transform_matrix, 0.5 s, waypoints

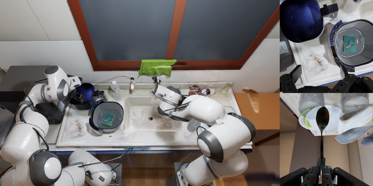R 383 -364 280, -14 -87 -47, 99 -15 0, 5. L 429 469 326, 7 -2 -100, -28 -96 1, 86. Camera -124 42 1277, 54 0 -84, -1 -100 0
right matrix: 0.071 0.988 -0.136 0.383 0.461 -0.153 -0.874 -0.364 -0.884 -0.001 -0.467 0.280; gripper: 0.005
left matrix: 0.958 -0.278 0.066 0.429 -0.277 -0.961 -0.024 0.469 0.070 0.005 -0.998 0.326; gripper: 0.086

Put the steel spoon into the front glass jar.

right matrix: 0.045 0.985 -0.169 0.333 0.237 -0.175 -0.956 -0.393 -0.970 0.003 -0.242 0.260; gripper: 0.000
left matrix: 0.960 -0.272 0.064 0.429 -0.271 -0.962 -0.018 0.469 0.066 0.000 -0.998 0.326
